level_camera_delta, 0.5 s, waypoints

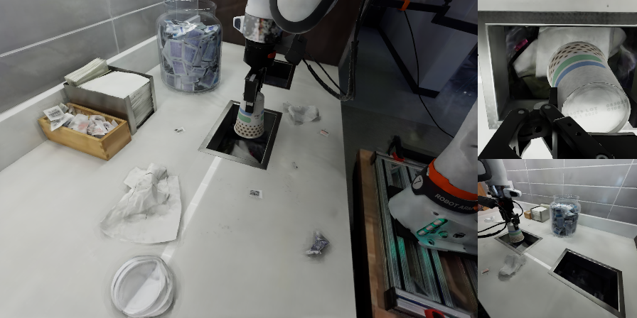R 75 336 581, 2 100 -1, -28 0 -96, 66. Camera 427, 8 68 73, 99 -11 0

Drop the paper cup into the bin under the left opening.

R495530500501500502499
